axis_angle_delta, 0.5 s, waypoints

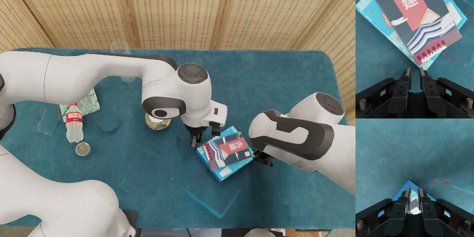R 297 -214 68, -16 18 -97, -97 12 19, 14. L 319 -7 67, -20 -14 -97, -98 10 19, 14. Camera 79 35 871, 36 4 -93, 14 -99 1

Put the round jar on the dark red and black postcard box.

right position: -0.8 -1.2 1.1; rotation: 0.28 0.95 0.11 0.9; gripper: 1.4
left position: -0.4 0.8 1.3; rotation: -0.56 0.42 -0.72 1.7; gripper: 1.4
